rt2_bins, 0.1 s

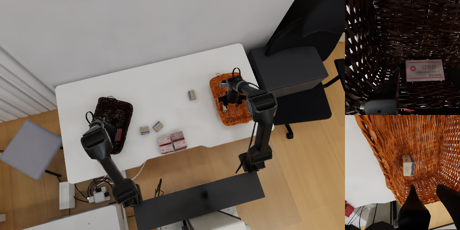R 301 -315 124, -21 -8 -98, -22 -97 13, 43. L 325 324 47, -7 -22 -97, 93 -38 2, 91. Camera -56 113 1428, 28 -8 -96, -26 -97 0

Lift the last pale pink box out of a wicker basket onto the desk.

0 128 128 128 128 128 128 147 128 128 128 128 128 128 32
